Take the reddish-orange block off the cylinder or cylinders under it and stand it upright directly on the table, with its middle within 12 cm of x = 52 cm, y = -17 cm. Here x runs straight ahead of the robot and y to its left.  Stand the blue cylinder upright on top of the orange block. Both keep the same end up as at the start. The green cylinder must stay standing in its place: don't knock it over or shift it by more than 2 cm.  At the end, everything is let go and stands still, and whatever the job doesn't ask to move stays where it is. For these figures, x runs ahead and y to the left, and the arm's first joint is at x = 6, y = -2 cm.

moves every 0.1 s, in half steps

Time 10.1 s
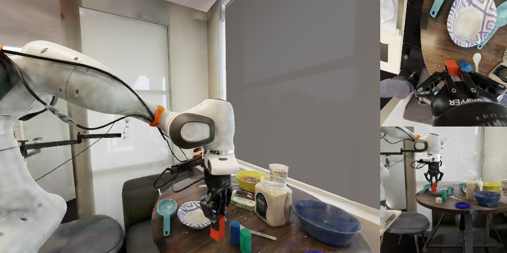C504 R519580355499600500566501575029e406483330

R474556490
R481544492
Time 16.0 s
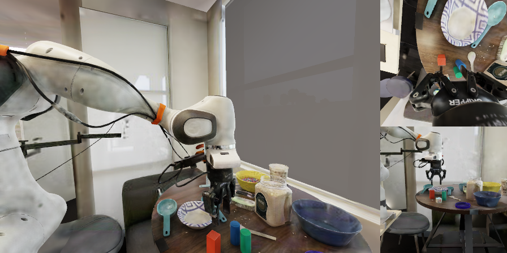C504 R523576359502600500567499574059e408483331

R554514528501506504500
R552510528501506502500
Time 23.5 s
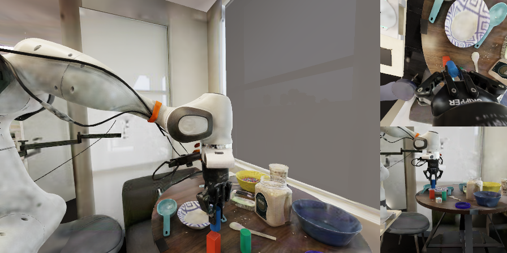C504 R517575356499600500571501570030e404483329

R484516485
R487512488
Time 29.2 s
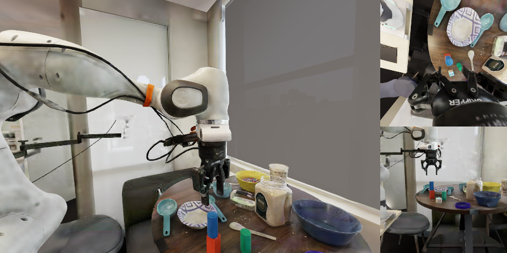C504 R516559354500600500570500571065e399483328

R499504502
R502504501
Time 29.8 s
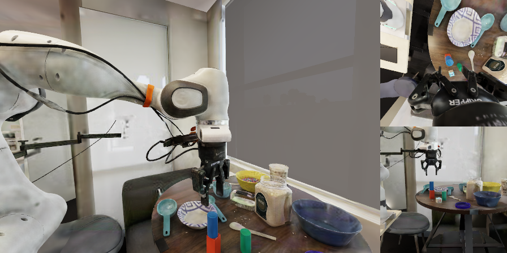C504 R515559354500600500570500571065e399483328

hold
hold
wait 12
done
